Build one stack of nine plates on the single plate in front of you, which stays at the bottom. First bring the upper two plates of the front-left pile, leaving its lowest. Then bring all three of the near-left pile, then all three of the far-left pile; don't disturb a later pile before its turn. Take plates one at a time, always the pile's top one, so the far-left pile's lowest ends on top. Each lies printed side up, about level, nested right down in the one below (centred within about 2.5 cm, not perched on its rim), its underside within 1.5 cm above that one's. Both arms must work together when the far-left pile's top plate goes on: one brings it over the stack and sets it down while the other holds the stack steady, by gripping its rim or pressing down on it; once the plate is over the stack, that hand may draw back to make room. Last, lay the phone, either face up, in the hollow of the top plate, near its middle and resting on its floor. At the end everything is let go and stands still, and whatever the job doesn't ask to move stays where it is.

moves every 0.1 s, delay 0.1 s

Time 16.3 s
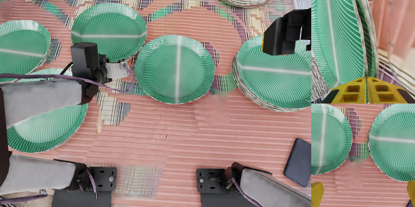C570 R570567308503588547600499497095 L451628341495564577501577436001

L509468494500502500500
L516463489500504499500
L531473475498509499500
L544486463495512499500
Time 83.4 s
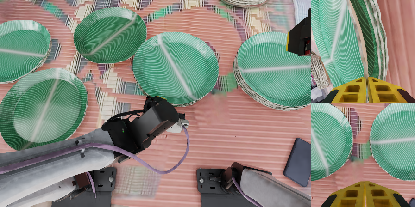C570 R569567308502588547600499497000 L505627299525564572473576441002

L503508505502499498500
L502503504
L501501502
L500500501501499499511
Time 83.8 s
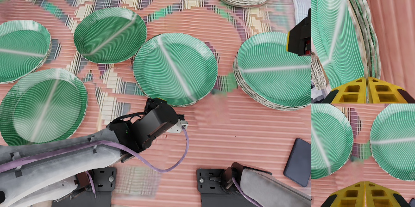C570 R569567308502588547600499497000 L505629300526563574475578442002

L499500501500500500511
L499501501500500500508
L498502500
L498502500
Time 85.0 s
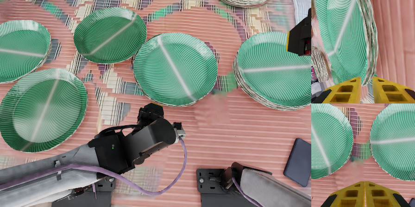C570 R569567308502588547600499497000 L500620290520561576483579441012

L450497495499462503500
L449498495500461502500
L450495495501460502500
L451492494502460501500
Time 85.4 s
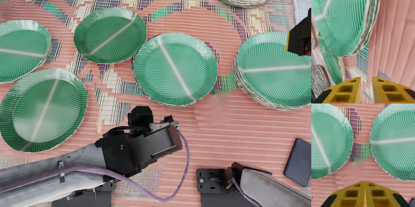C570 R569567308502588547600499497000 L486621289487565575507576436012

L452491494503461501500
L451491492504461501500
L450490493504461502500
L449489493503461503500
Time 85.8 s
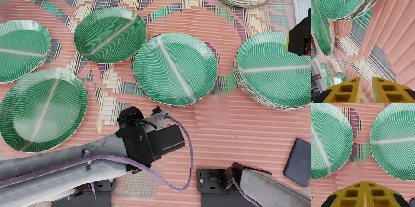C570 R569567308502588547600499497000 L476622288464565567528576441012

L451488492503462503500
L452489489502463503500
L454490487500463503500
L455491487499464503500
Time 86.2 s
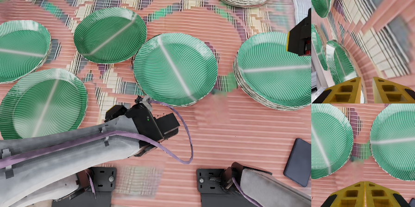C570 R569567308502588547600499497000 L463621288442564551548577458012

L456492487499465503500
L456501487498468503500
L456509488498471504500
L461519492497481504500
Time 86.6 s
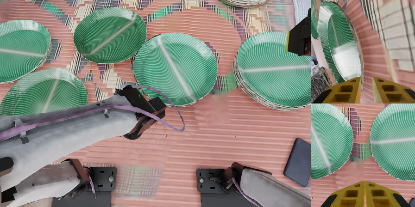C570 R569567308502588547600499497000 L450623287429565527561576478012

L466528494497490504500
L474523498498497503500
L479516504498501503500
L487505506499503503500
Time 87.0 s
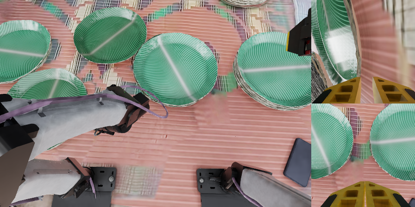C570 R569567308502588547600499497000 L440633286426565517563576484012

L492498505499504504500
L495494501498504505500
L494492499498503505500
L493492497497503506500
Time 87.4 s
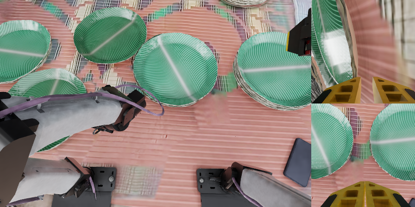C570 R569567308502588547600499497000 L440634287427566519564575484012

L493492496497502506500
L493492496497502505500
L494493496498501504500
L496495497498501503500
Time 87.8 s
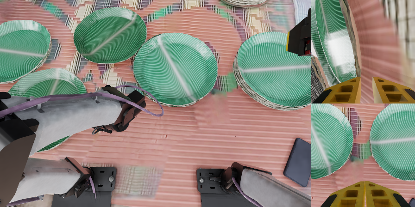C570 R569567308502588547600499497000 L438633287425563520560578482012

L498497498
hold
hold
hold
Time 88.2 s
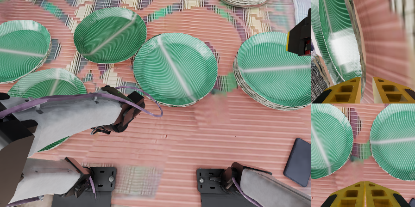C570 R569567308502588547600499497000 L438632286424562519559578481012

hold
L499500501
L497500502
L494501502
L492502503
L493503504
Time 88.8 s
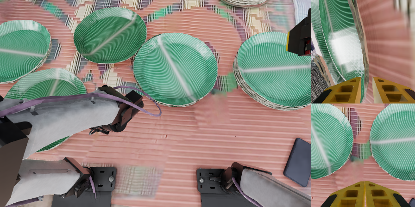C570 R569567308502588547600499497000 L436632286424562518559578480012

L495503506
L497503506
L498503506
L499502505
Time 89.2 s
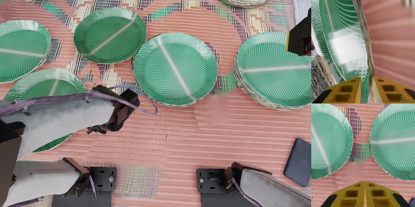C570 R569567308502588547600499497000 L434632287424562518559578480012

L500502504
L501502504
L501502503
L501502503
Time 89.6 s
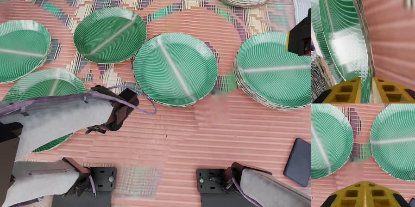C570 R569567308502588547600499497000 L434632287424562519559578480012

L500502502
L500501502
hold
hold
